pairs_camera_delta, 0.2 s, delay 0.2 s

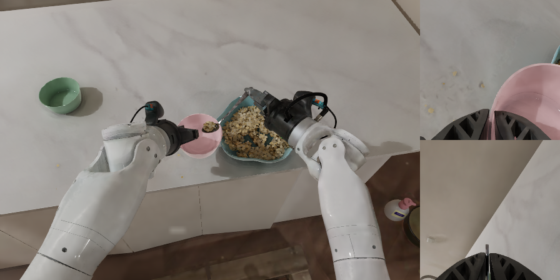R 93 -114 745, -63 -60 49, 37 31 87, 2. L -77 -17 780, 24 -17 96, 96 -11 -26, 4. Camera 747, 0 -54 -84

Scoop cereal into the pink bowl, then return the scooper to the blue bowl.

R: position x=-6 y=-8 z=-6 rotation rx=+2.1 ry=+4.8 rz=-5.5 grip=-2 | L: position x=+0 y=+0 z=+0 rotation rx=+0.0 ry=+0.0 rz=-0.1 grip=-4
